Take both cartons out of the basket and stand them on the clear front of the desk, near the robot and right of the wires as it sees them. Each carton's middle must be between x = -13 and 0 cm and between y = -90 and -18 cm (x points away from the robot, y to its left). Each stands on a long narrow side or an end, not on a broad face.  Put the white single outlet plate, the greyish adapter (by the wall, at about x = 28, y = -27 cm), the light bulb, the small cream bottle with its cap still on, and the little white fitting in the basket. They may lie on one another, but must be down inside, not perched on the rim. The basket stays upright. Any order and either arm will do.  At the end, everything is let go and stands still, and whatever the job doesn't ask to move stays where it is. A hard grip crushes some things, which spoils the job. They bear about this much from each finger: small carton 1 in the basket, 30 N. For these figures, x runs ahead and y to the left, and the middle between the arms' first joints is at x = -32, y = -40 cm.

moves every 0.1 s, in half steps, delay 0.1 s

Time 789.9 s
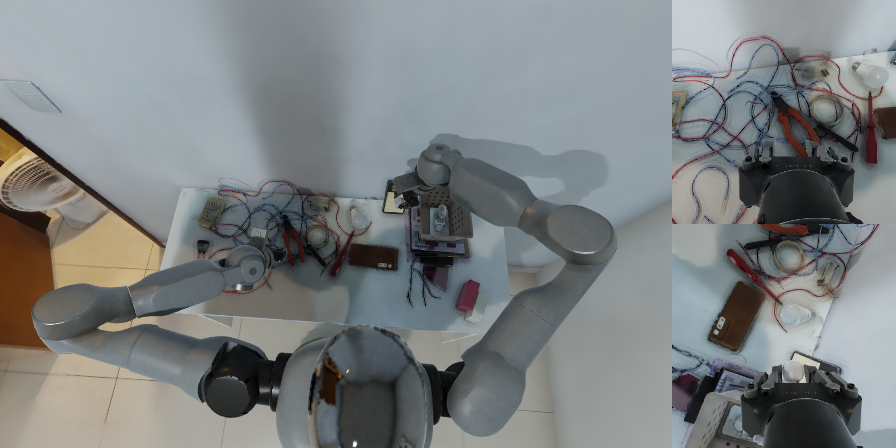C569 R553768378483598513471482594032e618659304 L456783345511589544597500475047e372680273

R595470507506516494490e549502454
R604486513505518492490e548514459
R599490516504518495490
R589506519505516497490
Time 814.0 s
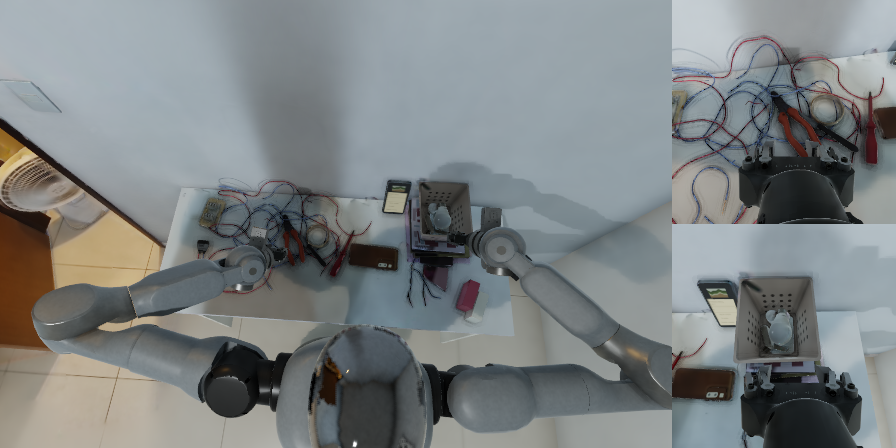C569 R596761346504591542600500491065e653686247 L456783345511589544597500475047e373680273

hold
hold
hold
hold
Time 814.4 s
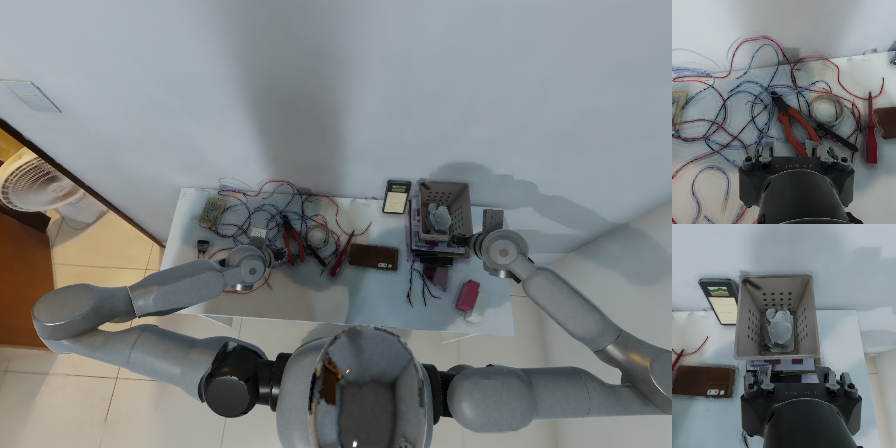C569 R597761345503591542600501492065e653686245 L456783345511589544597500475047e373680273

hold
hold
hold
hold
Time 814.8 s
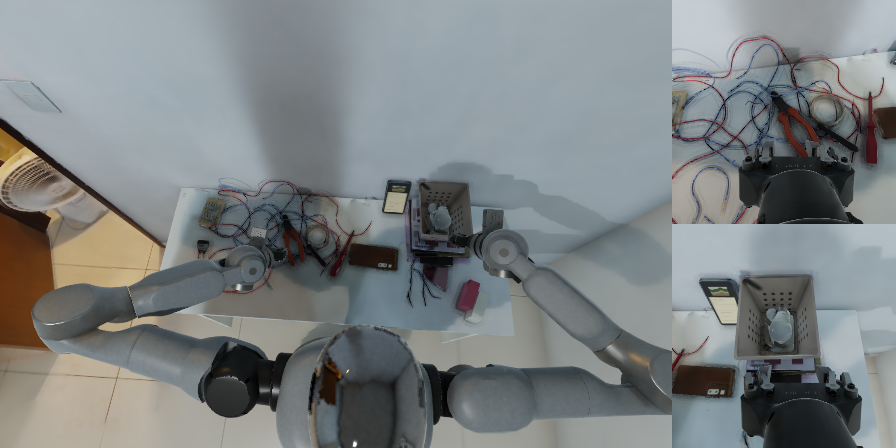C569 R597761345503591542600501492065e653686245 L456783345511589544597500475047e373680273

hold
hold
hold
hold
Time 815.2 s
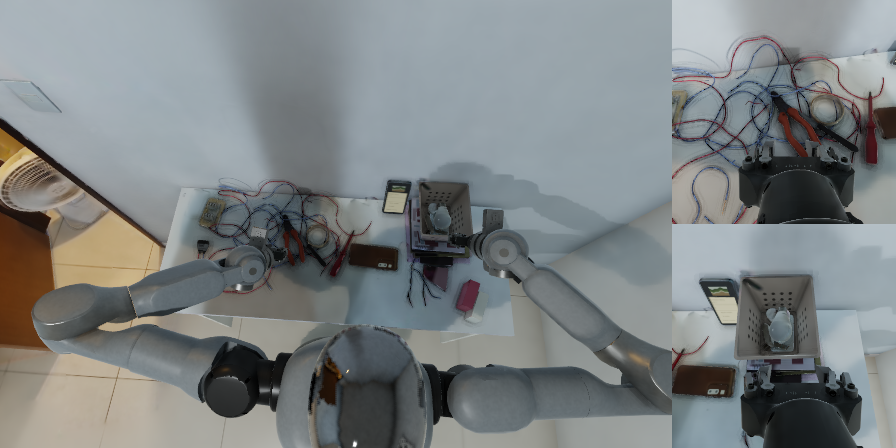C569 R597761345503591542600501492065e653686244 L456783345511589544597500475047e373680273

hold
hold
hold
hold
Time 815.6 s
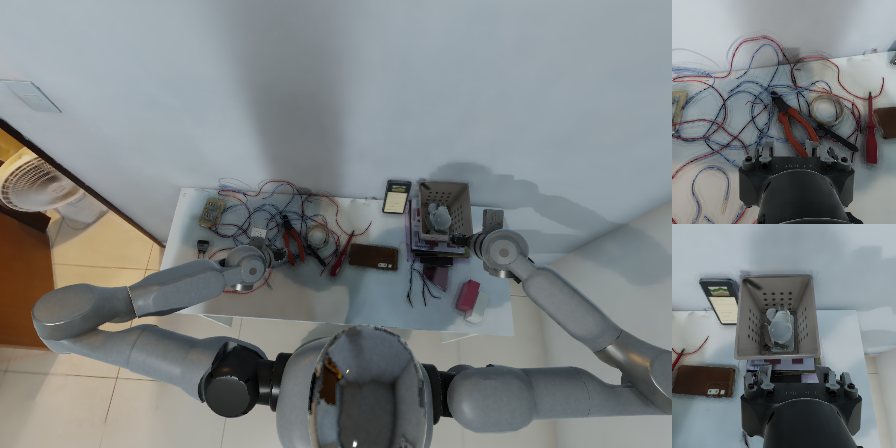C569 R597761345503591542600501492065e653686244 L456783345511589544597500475047e373680273

done
